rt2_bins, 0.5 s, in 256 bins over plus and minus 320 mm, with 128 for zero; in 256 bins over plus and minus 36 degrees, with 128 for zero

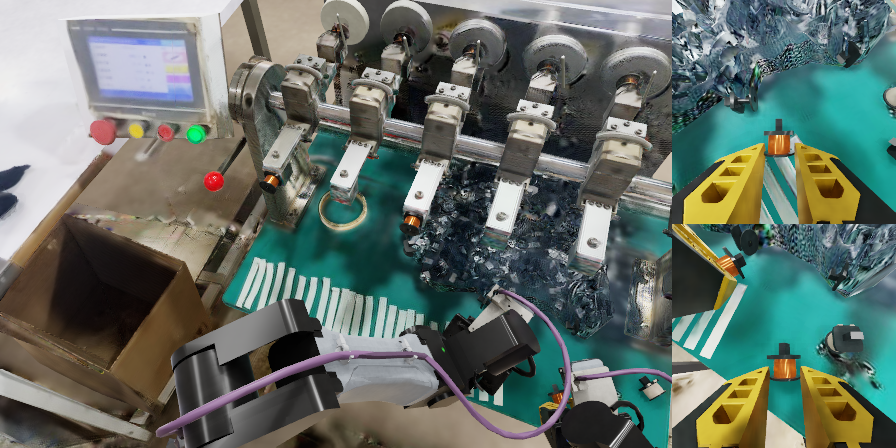R 183 -149 16, 61 21 -76, 34 -94 1, 25. L 262 -44 19, 53 -36 -77, -55 -84 1, 24. Camera -1 81 754, 50 18 -85, 19 -98 -9

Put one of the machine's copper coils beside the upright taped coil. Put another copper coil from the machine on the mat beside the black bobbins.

0 128 128 128 128 128 129 255 128 128 128 128 128 128 255
